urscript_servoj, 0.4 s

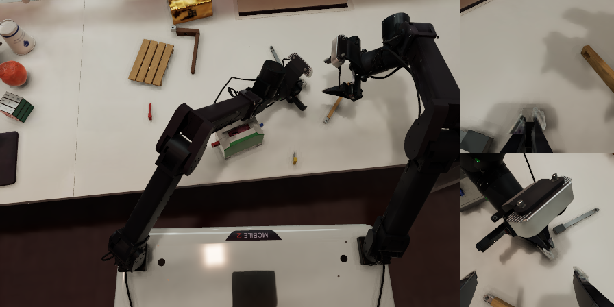R joints -5 121 103 -65 -48 -83, 443 -216 129, 13 72 -68, 99 -17 1, 86. L joints -41 144 105 9 11 9, 483 -161 27, 50 -71 -50, -82 -58 0, 8. Camera -36 55 902, 33 0 -95, -3 -100 -1
servoj([-0.0867, 2.1088, 1.8064, -1.1422, -0.8317, -1.4526]) # right
rq_move(5) # right
servoj([-0.7117, 2.5104, 1.8385, 0.1595, 0.1920, 0.1608]) # left
rq_move(233) # left

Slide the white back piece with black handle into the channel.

rq_move(1) # right
servoj([-0.7095, 2.4769, 1.8465, 0.1036, 0.2055, 0.1739]) # left
rq_move(255) # left
